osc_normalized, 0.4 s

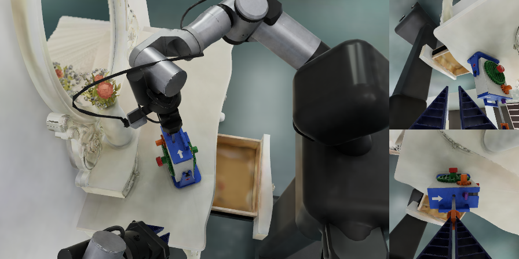R 413 -118 315, 1 -2 -100, 48 -87 3, 7. L 387 170 250, -27 -42 -87, 84 -54 0, 20. Camera 280 334 1124, 7 -49 -87, -99 -14 0

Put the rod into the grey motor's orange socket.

[0.022, 0.000, -0.041, 0.002, 0.027, -0.029, 1.00, 0.000, 0.000, 0.000, 0.000, 0.000, 0.000, 0.61]
